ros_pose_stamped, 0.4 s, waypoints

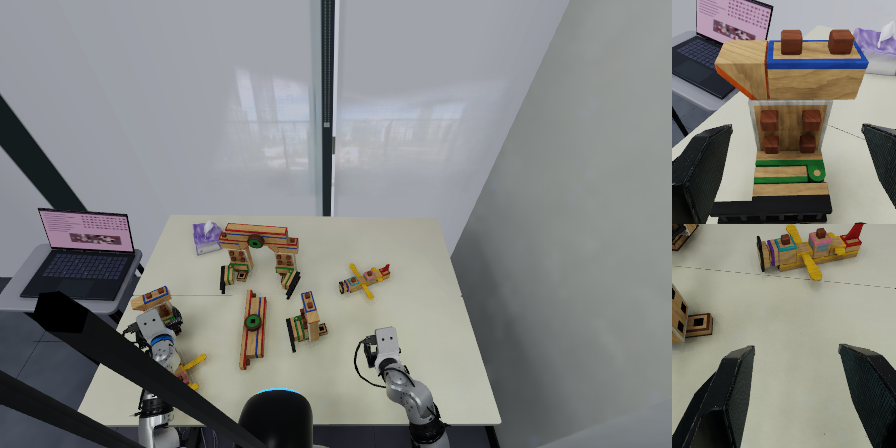R 302 -209 150, 85 13 -51, 15 -99 0, 49. L 382 394 151, 83 48 -28, 50 -87 -1, 79. Camera -62 -68 1000, 68 -4 -73, -3 -100 2
right_pose: {position: {x: 0.3016, y: -0.2085, z: 0.1503}, orientation: {x: -0.866, y: -0.062, z: -0.494, w: 0.038}}
right_gripper: {position: 0.0492}
left_pose: {position: {x: 0.3824, y: 0.3944, z: 0.1515}, orientation: {x: -0.774, y: -0.204, z: -0.580, w: 0.156}}
left_gripper: {position: 0.0788}

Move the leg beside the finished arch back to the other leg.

right_pose: {position: {x: 0.3017, y: -0.2085, z: 0.1503}, orientation: {x: -0.866, y: -0.062, z: -0.495, w: 0.039}}
left_pose: {position: {x: 0.4198, y: 0.4200, z: 0.0972}, orientation: {x: -0.771, y: -0.205, z: -0.581, w: 0.161}}
left_gripper: {position: 0.0796}
